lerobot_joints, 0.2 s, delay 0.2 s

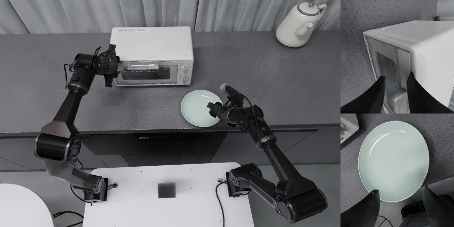R joints 17 54 -44 4 52 42, 226 -218 113, 50 20 -84, -34 -85 -40, 56. L joints -14 91 -90 -2 54 -88, 420 180 199, 61 -18 -77, 74 -20 64, 31. Camera -160 -7 848, 48 -2 -88, -5 -100 0
{"right_j1.pos": 16.9, "right_j2.pos": 53.7, "right_j3.pos": -44.1, "right_j4.pos": 4.3, "right_j5.pos": 51.6, "right_j6.pos": 42.3, "right_grip.pos": 57, "left_j1.pos": -14.4, "left_j2.pos": 91.4, "left_j3.pos": -90.3, "left_j4.pos": -2.4, "left_j5.pos": 53.9, "left_j6.pos": -88.5, "left_grip.pos": 31}

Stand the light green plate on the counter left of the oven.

{"right_j1.pos": -9.2, "right_j2.pos": 51.4, "right_j3.pos": -34.8, "right_j4.pos": 31.8, "right_j5.pos": 55.1, "right_j6.pos": 18.5, "right_grip.pos": 48, "left_j1.pos": -10.4, "left_j2.pos": 81.2, "left_j3.pos": -86.4, "left_j4.pos": -3.9, "left_j5.pos": 59.8, "left_j6.pos": -85.3, "left_grip.pos": 32}
